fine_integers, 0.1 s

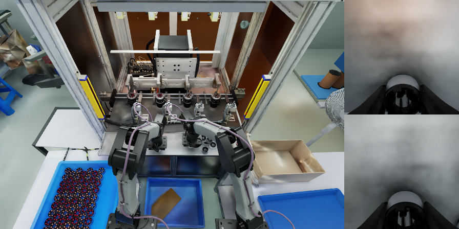R 396 -25 23, 15 -1 -99, 4 -100 2, 34. L 368 157 22, 16 0 -99, 3 -100 0, 34. Camera -103 60 876, 64 3 -77, 5 -100 0
39618,-2465,2270,31198,610,2326,3383,36831,15699,2190,-31289,-457,-2512,3366

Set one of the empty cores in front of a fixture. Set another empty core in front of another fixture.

39708,-2266,2087,31225,607,2356,2720,37024,15699,2321,-31238,-689,-2645,2670
